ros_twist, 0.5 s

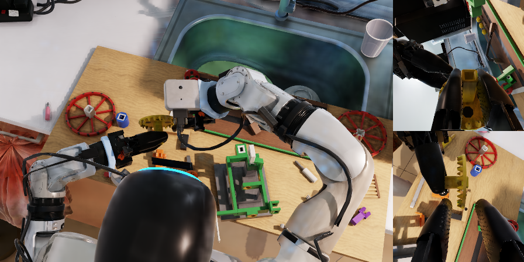R 296 50 180, 2 67 -74, 94 23 23, 28. L 263 76 146, 51 -85 -12, 17 23 -96, 16. Camera -90 -50 860, 47 8 -88, 16 -99 0

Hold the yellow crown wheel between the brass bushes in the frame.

right_twist: {linear: {x: 0.000, y: 0.018, z: -0.020}, angular: {x: 0.00, y: 0.00, z: 0.00}}
right_gripper: {position: 0.028}
left_twist: {linear: {x: 0.000, y: 0.000, z: 0.000}, angular: {x: 0.00, y: 0.00, z: 0.00}}
left_gripper: {position: 0.000}
